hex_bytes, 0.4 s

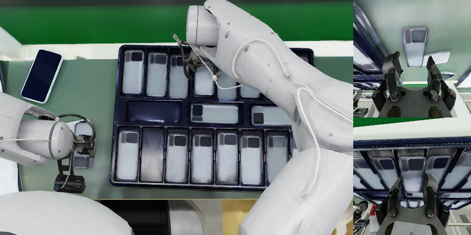R 58 838 304, 0 100 1, 100 0 -4, 53. L -286 861 95, 0 100 5, -100 0 5, 65. Camera 900, -3 98 19, 100 3 0

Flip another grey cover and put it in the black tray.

8037FB833800800800A7A8028138897DC80980274E
